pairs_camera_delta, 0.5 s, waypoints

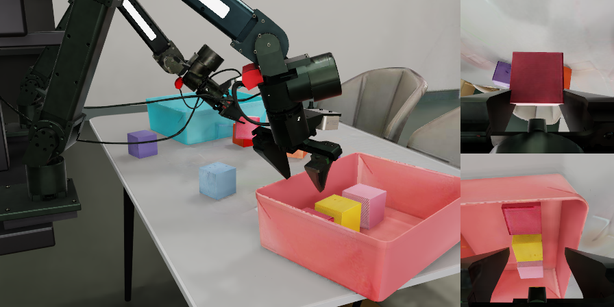R 122 44 811, 29 80 52, -64 -25 73, 74. L 38 -85 1271, 77 63 12, -6 -11 99, 49. Camera 415, 0 -95 -31

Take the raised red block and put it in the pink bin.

R: position x=-19 y=-63 z=+47 rotation rx=+27.5 ry=+12.0 rz=-15.1 grip=+23 | L: position x=+27 y=-12 z=-83 rotation rx=-32.3 ry=-4.0 rz=+12.3 grip=-43
